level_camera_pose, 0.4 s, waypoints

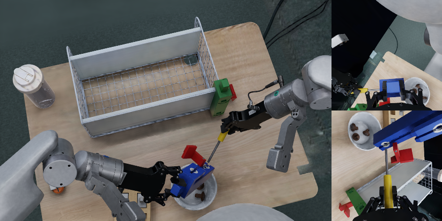R 151 942 265, -58 80 -13, -81 -59 1, 15. L 22 875 117, 87 49 -12, -42 56 -72, 22. Camera 1217, 0 95 31, 100 0 0
R538736316442580487419441501015 L506719279587549488458556428022

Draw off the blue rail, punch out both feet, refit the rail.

R536739313442580487419442501000 L506719279587549488458556428000
